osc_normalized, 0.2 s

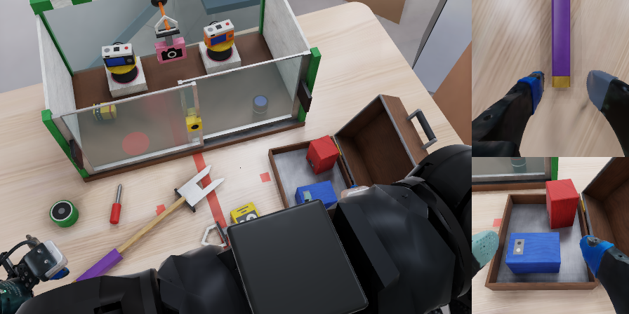R 182 -193 93, 93 -11 -35, -12 -99 -1, 78. L 195 271 49, 23 -54 -81, -92 -40 1, 37. Camera -51 66 787, 45 -16 -88, -34 -94 0

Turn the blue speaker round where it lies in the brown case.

[0.006, 0.018, -0.030, -0.011, -0.022, 0.019, -0.69, 0.000, 0.000, 0.000, 0.000, 0.000, 0.000, 0.17]
